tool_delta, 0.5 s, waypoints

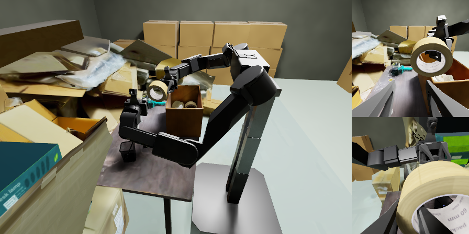R -58 442 894, -20 12 -97, -97 8 21, 25. L -174 430 778, 11 0 99, 99 0 -11, 45. Camera 793, 0 56 83, 100 0 0

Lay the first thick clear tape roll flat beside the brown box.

R511503525507510492475 L500502507500500500501
